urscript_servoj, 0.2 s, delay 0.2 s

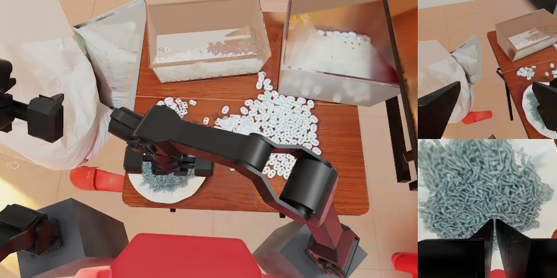R joints 19 118 87 -60 0 64, 164 37 32, 0 -1 -100, 1 -100 1, 2. L joints 51 45 64 -60 -1 1, 221 253 280, 73 -18 -65, -26 -96 -3, 86. Camera -34 -50 774, 35 1 -94, 5 -100 1
servoj([0.3246, 2.0640, 1.5241, -1.0390, 0.0036, 1.1233]) # right
rq_move(249) # right
servoj([0.8901, 0.7869, 1.1127, -1.0401, -0.0190, 0.0213]) # left
rq_move(0) # left

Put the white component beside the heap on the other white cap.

servoj([0.3246, 2.0630, 1.5174, -1.0338, 0.0036, 1.1233]) # right
rq_move(220) # right
